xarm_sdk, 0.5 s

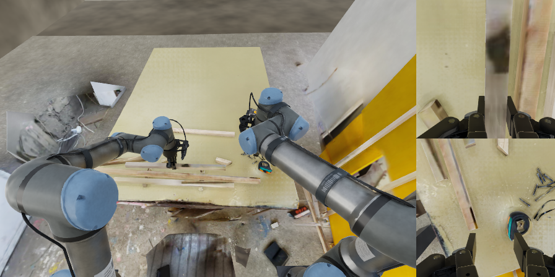R 501 -282 216, -1 0 -100, 92 -39 0, 43. L 539 126 49, -5 -3 -100, -100 9 5, 23. Camera -42 -68 951, 65 1 -76, -2 -100 -3
right.set_servo_cartesian([500.6, -281.8, 216.0, -179.8, 0.2, 67.0])
right.set_gripper_position(418)
left.set_servo_cartesian([538.8, 125.7, 49.4, 177.1, -2.1, -94.8])
left.set_gripper_position(222)

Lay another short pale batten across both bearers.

right.set_servo_cartesian([500.6, -281.7, 216.3, -179.7, 0.2, 67.0])
right.set_gripper_position(414)
left.set_servo_cartesian([534.2, 126.3, 24.9, 176.9, -2.2, -94.9])
left.set_gripper_position(0)
